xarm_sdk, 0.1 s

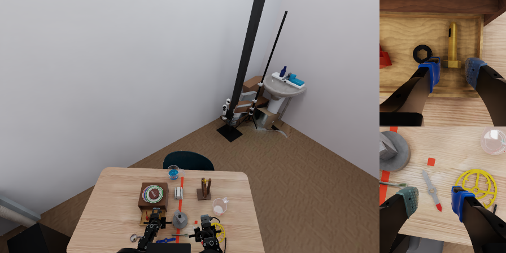R 195 -144 163, 52 9 -85, 16 -99 0, 40. L 274 123 25, 52 1 -86, 3 -100 1, 31. Camera -54 -70 1204, 71 1 -71, 2 -100 1
right.set_servo_cartesian([194.7, -144.0, 163.4, -179.7, -32.0, 9.3])
right.set_gripper_position(357)
left.set_servo_cartesian([274.0, 122.9, 24.8, 179.6, -31.1, 2.0])
left.set_gripper_position(272)

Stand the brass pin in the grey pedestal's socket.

right.set_servo_cartesian([194.7, -143.9, 163.4, -179.7, -32.0, 9.3])
right.set_gripper_position(354)
left.set_servo_cartesian([276.0, 124.0, 22.8, 179.6, -31.0, 2.4])
left.set_gripper_position(0)
